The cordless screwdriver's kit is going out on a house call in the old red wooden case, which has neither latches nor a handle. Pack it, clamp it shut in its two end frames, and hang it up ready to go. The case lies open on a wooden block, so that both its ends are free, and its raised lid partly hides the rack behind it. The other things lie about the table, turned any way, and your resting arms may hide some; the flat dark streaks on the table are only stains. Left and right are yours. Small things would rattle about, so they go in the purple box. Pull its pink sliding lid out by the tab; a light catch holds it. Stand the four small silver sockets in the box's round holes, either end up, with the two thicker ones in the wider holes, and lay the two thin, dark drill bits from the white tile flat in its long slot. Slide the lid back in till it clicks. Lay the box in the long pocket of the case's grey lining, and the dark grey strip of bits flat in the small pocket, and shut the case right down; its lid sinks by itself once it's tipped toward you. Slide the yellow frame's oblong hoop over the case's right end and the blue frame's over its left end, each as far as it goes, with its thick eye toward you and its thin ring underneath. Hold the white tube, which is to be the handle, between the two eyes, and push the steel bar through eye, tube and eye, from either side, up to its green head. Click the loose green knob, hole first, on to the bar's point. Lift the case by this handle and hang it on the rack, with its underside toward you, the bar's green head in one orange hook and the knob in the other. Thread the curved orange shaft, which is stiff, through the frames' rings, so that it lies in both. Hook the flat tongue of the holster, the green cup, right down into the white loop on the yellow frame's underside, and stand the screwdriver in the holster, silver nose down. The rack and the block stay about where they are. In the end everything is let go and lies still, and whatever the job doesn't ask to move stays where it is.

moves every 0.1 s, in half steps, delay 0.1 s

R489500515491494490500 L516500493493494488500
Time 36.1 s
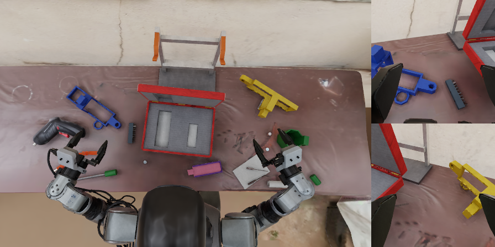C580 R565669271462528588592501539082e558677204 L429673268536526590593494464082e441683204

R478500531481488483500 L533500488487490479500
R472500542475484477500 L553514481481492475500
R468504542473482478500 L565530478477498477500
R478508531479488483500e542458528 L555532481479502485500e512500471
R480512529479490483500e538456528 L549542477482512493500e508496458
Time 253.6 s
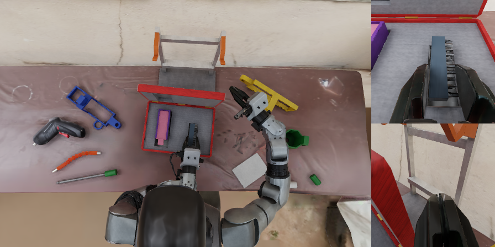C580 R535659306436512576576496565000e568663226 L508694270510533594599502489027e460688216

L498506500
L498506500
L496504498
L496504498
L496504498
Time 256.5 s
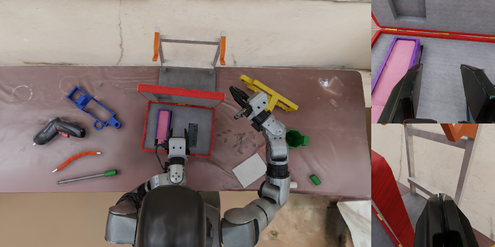C580 R535659306436512576576496565000e568663226 L495686277502538592600499499039e459688216

L428488538495488490500
L428492538495488488500
L426496538497486488500e480498503
L426496534499486486500e482498501
L422494532499484486500
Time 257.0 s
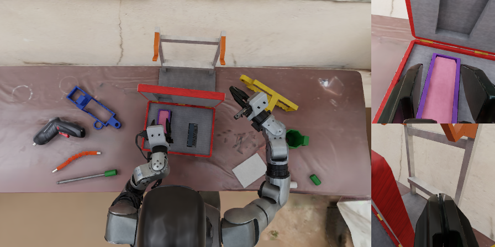C580 R535659306436512576576496565000e568663226 L479684285495541591599492510039e454687217

L421494528499484486500
L421492522497480486500
L419490519497478486500
L419488515497478488500
L416488511496474492507
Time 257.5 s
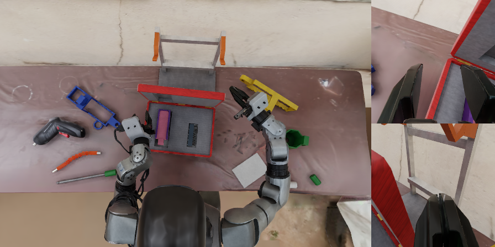C580 R535659306436512576576496565000e568663226 L461683290485543589595482524039e450686218

L416486507496472492507
L424488504494474494500
L422492504492472498505
L420496509490468503500
L436500506492474502500
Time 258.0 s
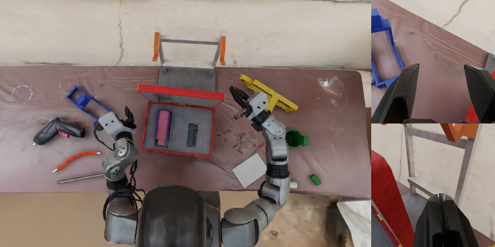C580 R535659306436512576576496565000e568663226 L444680292468547582587481545048e447685222

L436508510490474505500
L427512514490470509500
L439508513492474506500
L437512514492474508500e507494524
L437514518493472510500e507492526
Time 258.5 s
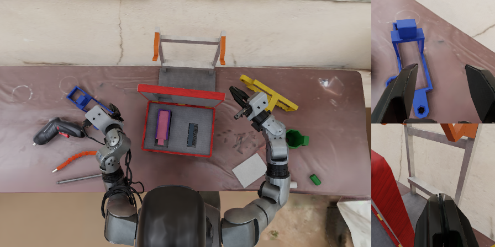C580 R535659306436512576576496565000e568663226 L431682294451550571577488562049e446683226

L441516515491474511500
L449516513493478510500
L459512514496484508500
L463508516496484508500
L469504516498486506500
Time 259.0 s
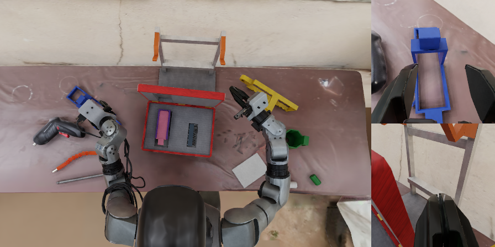C580 R535659306436512576576496565000e568663226 L420687297437550559566496575049e446681230

L477502511498490506500
L478500509498492506500
L482498509500494504500
L485496511500494504500
L485496511500494504500
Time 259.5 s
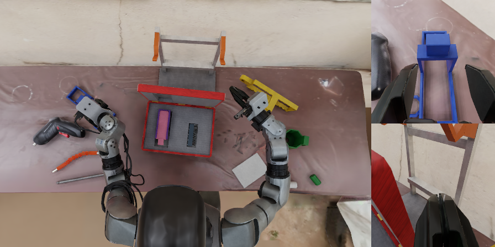C580 R535659306436512576576496565000e568663226 L415689298431550553561501579049e446680232

L485496511500494504500
L484496509500494504500
L490494507
L494490506
L496488506
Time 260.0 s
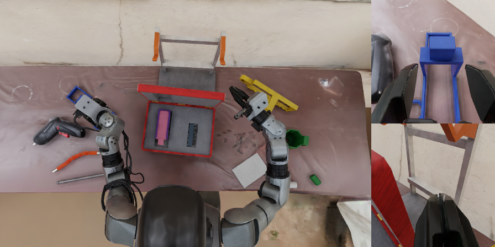C580 R535659306436512576576496565000e568663226 L413690299428549549558503581049e446679233

L498488506
L498488506
L498488506
L498488506
L498490506
L498494504
L498496502
L498496502
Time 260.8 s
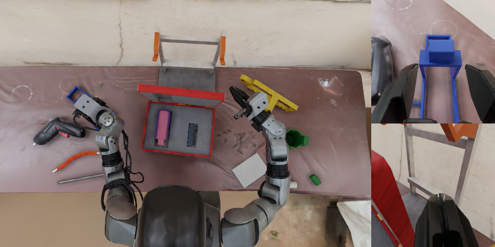C580 R535659306436512576576496565000e568663226 L413689299428549550558502581049e446679233

L500496502
L500496502
L500496502
L500496504
L500496504
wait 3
R488500501
R476500501
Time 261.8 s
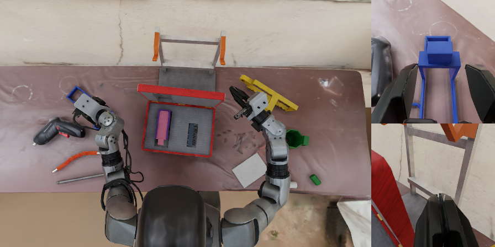C580 R535659306436511576576496565000e568664226 L413689300428548550558502581049e446679234

R476502501
R476504501
R478502503
R478502501
R484504501
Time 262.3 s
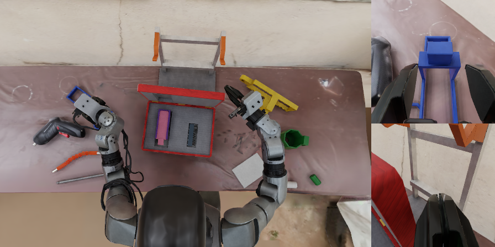C580 R531659307436511576576496565000e567664227 L413689300428548550558502581049e446679234

R484504501
R482502501
R480502501
R482504501
R488504501
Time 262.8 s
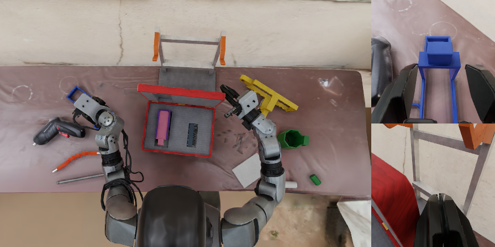C580 R528659307436511576576496565000e566665228 L413689300428548550558502581049e446679234

R492504500
R492504498
R494504498
R494502498
R494502498
R494504498
R494504498
R494502498
R494502498
R494502498
R494504498
R494504498
R494502498
R494502498
R494504498
R494502498
R494502498
R494504498
R494504498
R494502498
R494502498
R494504498
R494504498
R494504498
R491506482
R488508465
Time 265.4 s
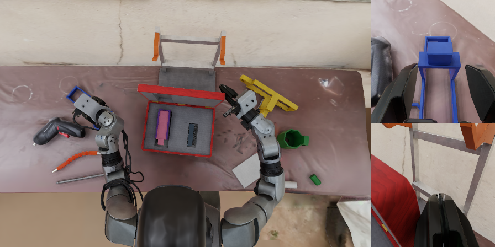C580 R528659307436511576576496564000e566665228 L413689300428548550558502581049e446679234

R485508453
R485508449
R483508449
R483506449498494502500
R483506451498494502500
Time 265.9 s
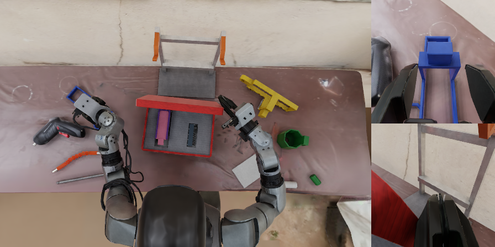C580 R527661298437512577577495564000e567667220 L413689300428548550558502581049e446679234

R483504451
R502502464
R519498475
R522496491
R524498493
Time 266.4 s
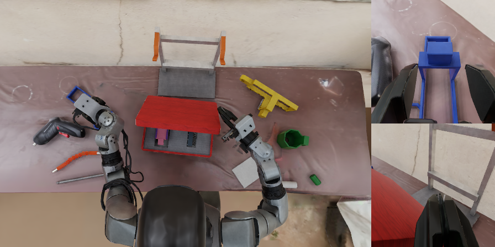C580 R527662291435512575575496566000e569667213 L413689300428548550558502581049e446679234

R524502493
R526502493
R518500495
R516502495
R516504495
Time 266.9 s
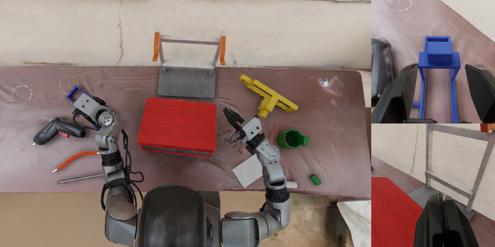C580 R531661289435511575575496566000e570667210 L413689300428548550558502581049e446679234

R520504495
R520504495
R516504495
R510502497
R506502498
